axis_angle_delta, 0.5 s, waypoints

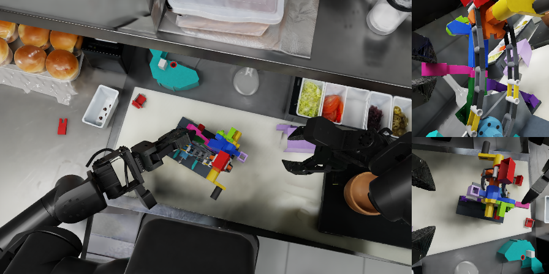R 365 -170 282, 5 52 -85, 100 -8 1, 55. L 372 86 223, 71 -63 -31, 20 61 -77, 20. Camera 153 -9 1110, 23 6 -97, 23 -97 0

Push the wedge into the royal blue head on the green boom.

right position: 0.0 0.0 0.0; gripper: 5.6
left position: -0.2 -0.7 -0.6; rotation: -0.50 0.80 -0.32 0.2; gripper: 0.7
